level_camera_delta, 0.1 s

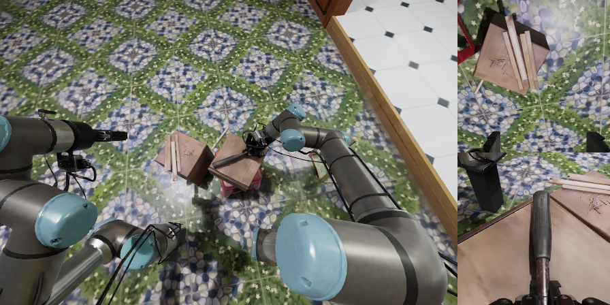R 79 765 292, -57 79 -24, -39 -1 92, 15. L -395 484 250, -1 88 47, -100 -2 2, 87. Camera 799, -1 93 36, 100 1 0

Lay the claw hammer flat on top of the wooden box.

R500506499500500500485
